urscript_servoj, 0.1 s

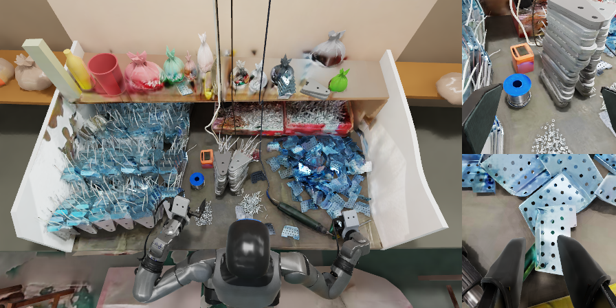R joints 9 -44 -50 -8 5 47 69, 203 -374 37, 71 16 -68, 21 -98 -1, 26. L joints 38 63 71 -53 -102 42 7, 224 195 199, 89 -31 -33, -32 -95 2, 82. Camera -107 45 1157, 47 2 -88, 4 -100 0
servoj([0.1620, -0.7732, -0.8742, -0.1435, 0.0802, 0.8209, 1.2073]) # right
rq_move(174) # right
servoj([0.6628, 1.1024, 1.2464, -0.9289, -1.7816, 0.7313, 0.1302]) # left
rq_move(0) # left

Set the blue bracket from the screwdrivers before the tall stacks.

servoj([0.1508, -0.7649, -0.8538, -0.1324, 0.0754, 0.8108, 1.1955]) # right
rq_move(186) # right
